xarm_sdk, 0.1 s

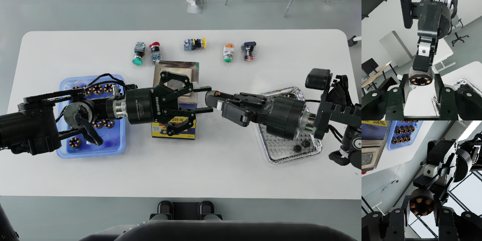R 332 -56 341, 38 86 -34, -50 50 71, 34. L 335 -36 332, 12 -99 0, -84 -10 -53, 41. Camera 135 1 859, 28 3 -96, 2 -100 -3
right.set_servo_cartesian([332.3, -55.9, 340.9, 115.6, 38.5, 173.1])
right.set_gripper_position(327)
left.set_servo_cartesian([335.5, -36.1, 332.0, -89.8, -57.7, -173.2])
left.set_gripper_position(402)

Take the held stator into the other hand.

right.set_servo_cartesian([332.7, -55.6, 341.5, 115.4, 38.4, 173.0])
right.set_gripper_position(212)
left.set_servo_cartesian([335.8, -36.3, 331.2, -90.0, -57.6, -172.9])
left.set_gripper_position(212)
